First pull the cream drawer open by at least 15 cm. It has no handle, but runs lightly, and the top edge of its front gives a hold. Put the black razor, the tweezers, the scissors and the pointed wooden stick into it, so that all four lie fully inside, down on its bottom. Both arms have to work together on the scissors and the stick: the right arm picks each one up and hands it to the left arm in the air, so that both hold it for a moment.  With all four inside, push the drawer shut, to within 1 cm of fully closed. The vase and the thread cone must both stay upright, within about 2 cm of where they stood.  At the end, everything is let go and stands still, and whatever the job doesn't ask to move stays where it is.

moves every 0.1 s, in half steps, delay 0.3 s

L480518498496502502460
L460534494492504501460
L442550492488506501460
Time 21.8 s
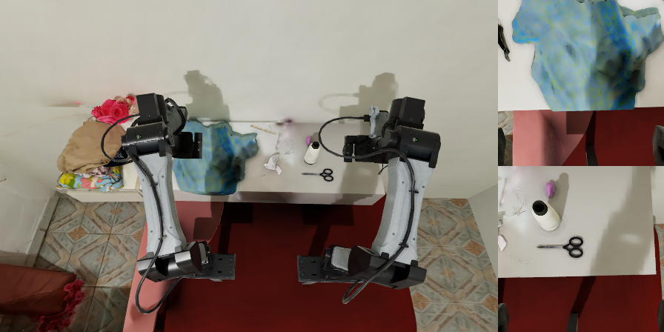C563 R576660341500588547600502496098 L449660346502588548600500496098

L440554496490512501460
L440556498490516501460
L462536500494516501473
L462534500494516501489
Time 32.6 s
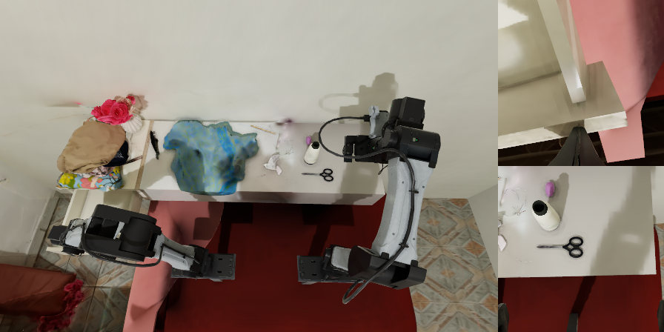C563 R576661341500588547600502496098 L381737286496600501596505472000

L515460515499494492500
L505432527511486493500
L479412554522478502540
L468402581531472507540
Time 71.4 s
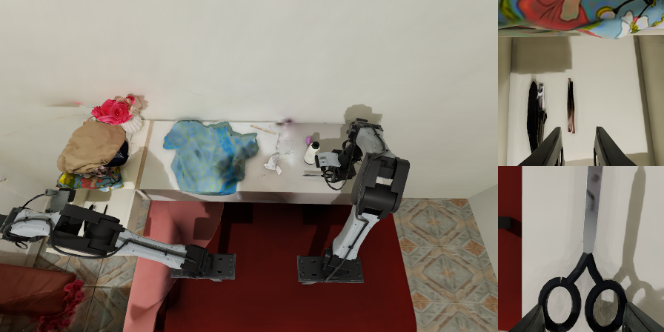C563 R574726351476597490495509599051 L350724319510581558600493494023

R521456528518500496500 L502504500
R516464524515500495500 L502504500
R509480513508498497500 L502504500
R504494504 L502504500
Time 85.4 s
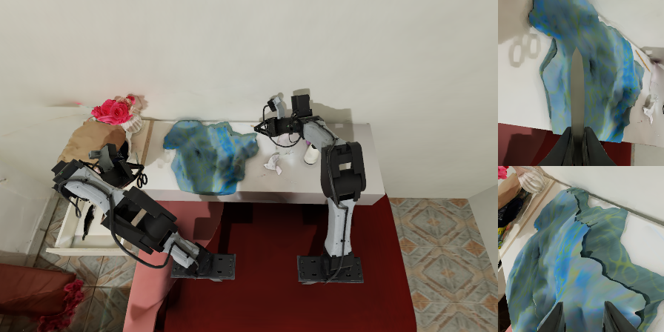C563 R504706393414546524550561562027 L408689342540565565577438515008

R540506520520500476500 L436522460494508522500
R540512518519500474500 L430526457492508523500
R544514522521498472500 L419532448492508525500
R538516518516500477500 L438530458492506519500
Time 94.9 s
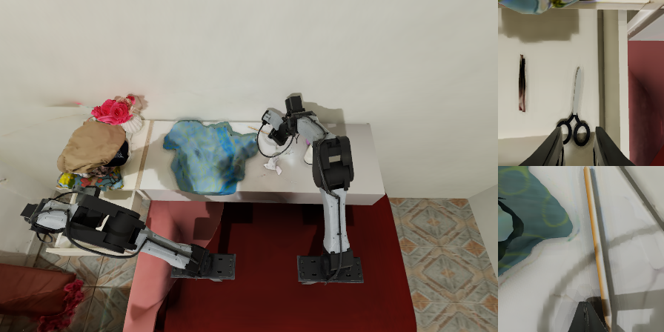C563 R518733400448581526549503587000 L368724316508590542600493497022

R521416528524500500500
R521414532524500502500
R519414532524502502500
R519414532524502502500
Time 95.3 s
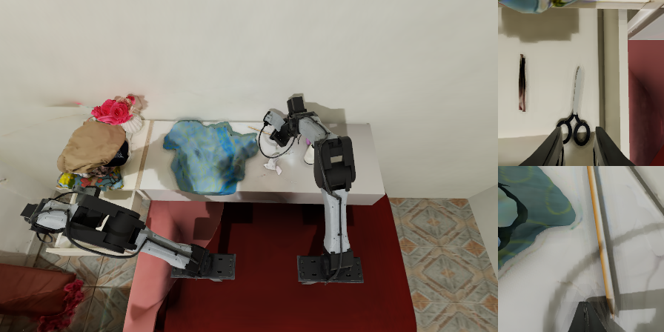C563 R519733399448582526549504587000 L368724316508590542600493497022

R515416532524500502500
R504424524522498502500
R496442520518498504500
R493464513512498503500
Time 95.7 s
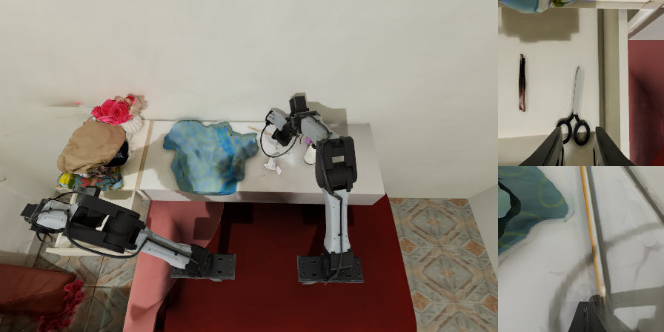C563 R522731400449582527550502586000 L368724316508590542600493497022

R493486507
R496496504
R496496504
R496496504
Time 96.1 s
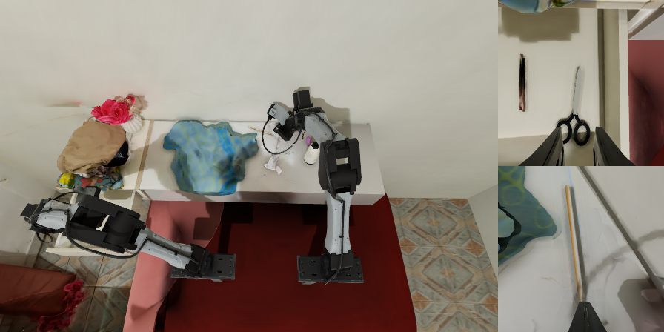C563 R523723402449579533550496587000 L368724316508590542600493497022

R496496504
R496496502
R496498502
hold
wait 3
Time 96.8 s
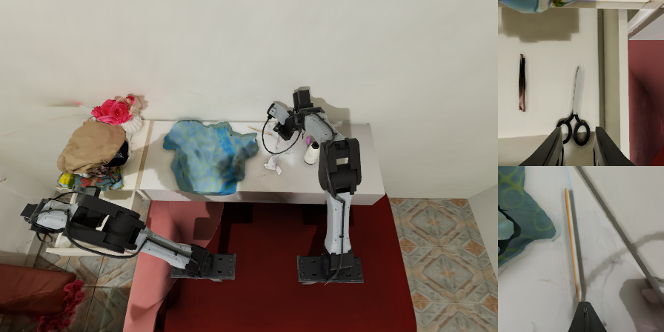C563 R522723403448579534550495587000 L368724316508590542600493497022

hold
R487516505496502502524
R475530510492504503524
R471546513489506505513
R467568507483506504500
R466578497480504504500
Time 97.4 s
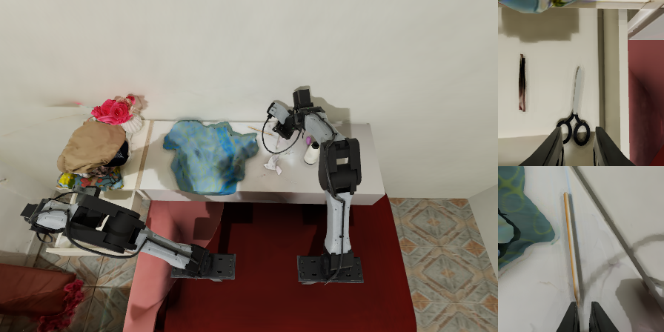C563 R522721405448577536550494586023 L368724316508590542600493497022

R472570495482504502500
R478558494486502501500
R482554494488502501500
R485550492490502501500
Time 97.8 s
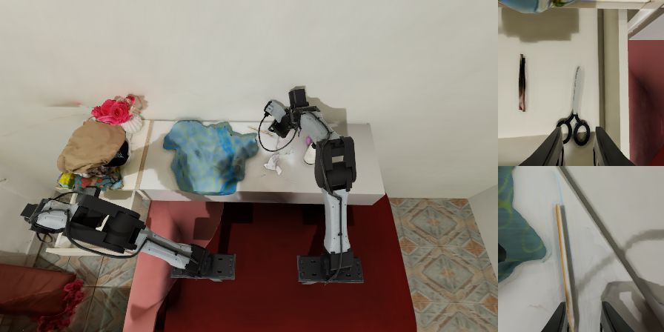C563 R518725407447577535552497586023 L368724316508590542600493497022

R487554491490502501500
R487556489488502499500
R487564485486500499500
R488566483486500499500
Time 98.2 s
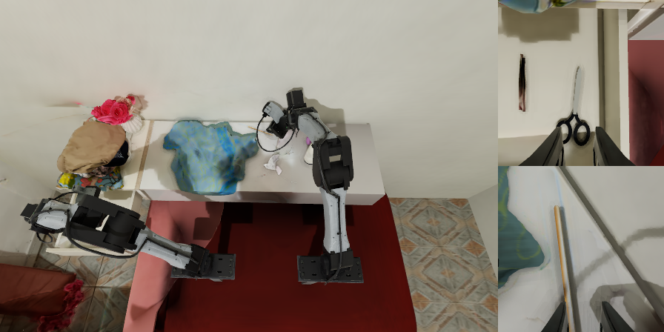C563 R517727408446577535552498585023 L368724316508590542600493497022

R489558485488500499500
R491550485488502499500
R492548483488502499500
R492548483488502499500
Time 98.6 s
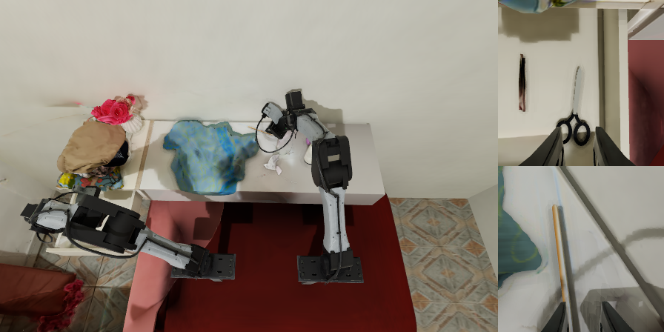C563 R516730409446577535552498585023 L368724316508590542600493497022

R492550481486500499500
R494550479486500499500
R496544482488500497500
R497530486490500497500
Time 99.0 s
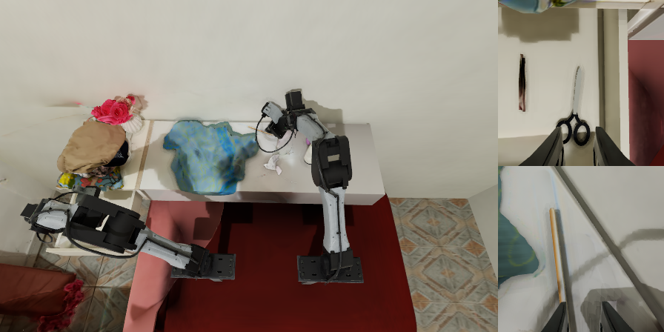C563 R516730409446576535553498585023 L368724316508590542600493497022

R501520488492500497500
R501518488494500497500
R501518492
R501518490
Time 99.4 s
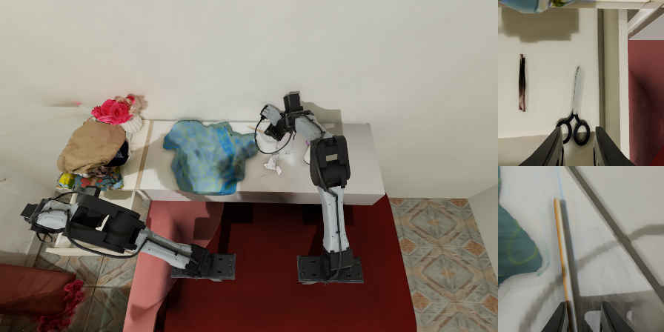C563 R515733408446577533552500585023 L368724316508590542600493497022

R501518490
R501516492
R501516492
R501516492
R501516492
R501516492
R501514494
R501514494
R501514494
R501514494
R501514494
R501514494
R501514494496500498494
R501514494496500498494
R503514494498500498489
R502514496498500498490
R502514496496502498492
R504514496496502498495
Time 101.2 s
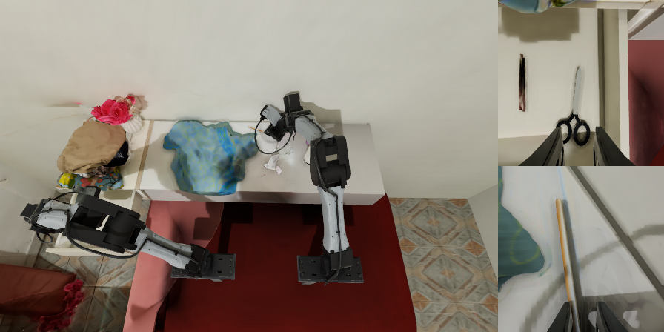C563 R515733408445577533552501585014 L368724316508590542600493497022

R506514499498502496495
R508514499
R508514499
R508514499
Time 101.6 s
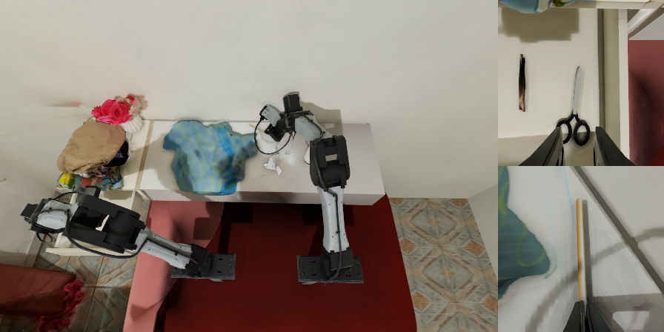C563 R514733407444577532551502586004 L368724316508590542600493497022

R508514499498502496504
R508514499
R508514499
R506514499
R508514499
R508514499
R508514499
R508514499
R508514499
R508514499
R508514499
R508514499
R506514499
R508496499
R508480499
R519462492
R531446489
R548430487504504498500
R562414486510504499500
